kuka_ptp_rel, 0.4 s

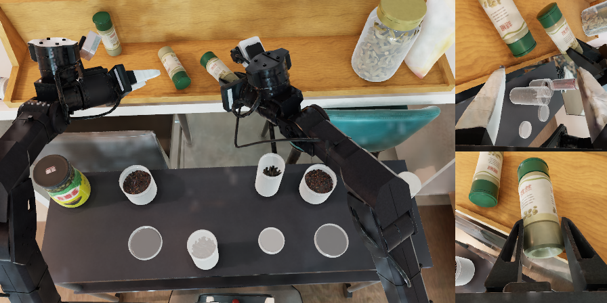R joints 35 134 -119 13 2 10, 497 23 132, 71 53 -45, 52 -84 -16, 36. L joints -2 120 -91 8 -46 -34, 478 190 156, 55 -74 -39, -22 -58 79, 62. Camera 6 15 776, 45 1 -89, 2 -100 -1

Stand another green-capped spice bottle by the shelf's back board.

R: PTP_REL {A1 11.62, A2 -6.29, A3 3.97, A4 6.98, A5 -18.81, A6 18.71}
R: GRIP(0.0)
L: PTP_REL {A1 -3.35, A2 -1.40, A3 -6.41, A4 16.34, A5 -6.76, A6 -21.61}
L: GRIP(63.2)
